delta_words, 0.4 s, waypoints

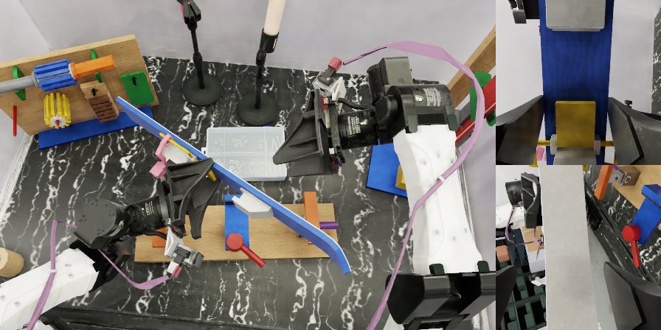R 75 564 264, -93 36 2, 35 92 16, 88. L -55 613 258, 95 -17 27, 18 98 -1, 62. Camera 893, 1 91 41, 100 -1 0

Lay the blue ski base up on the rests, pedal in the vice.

R left 27 up 6 near 9 tipnear 3 ccw 2 tipleft 4 L left 9 up 28 away 5 tipaway 6 ccw 5 tipright 4 close 40
